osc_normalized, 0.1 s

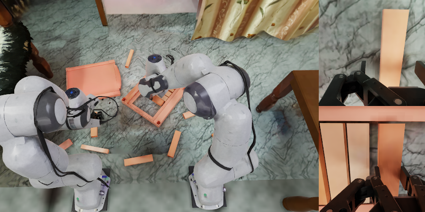R 483 -24 51, -3 3 -100, -80 60 5, 35. L 326 329 30, 1 -1 -100, -14 99 -1, 80. Camera -129 -30 1114, 46 -3 -89, -3 -100 2

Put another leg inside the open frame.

[0.000, 0.000, 0.000, -0.005, -0.002, -0.002, 1.00, 0.000, 0.000, 0.000, 0.000, 0.000, 0.000, -0.82]
